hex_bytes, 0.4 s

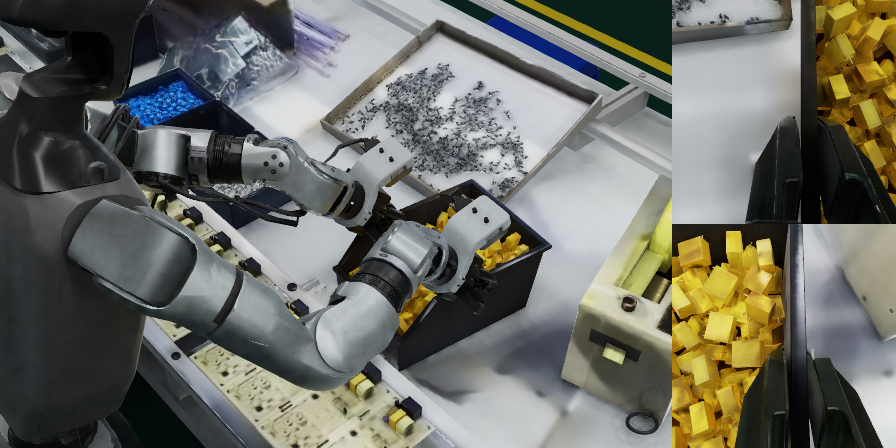R 182 785 769, 62 67 40, 53 1 -85, 9. L 83 786 880, 63 67 40, 53 0 -85, 9. Camera 889, 0 67 74, 100 0 0

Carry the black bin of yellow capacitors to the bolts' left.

8B07F079C7FE7FD806FFF8BA7FE79F7FC7FD7FFFFF
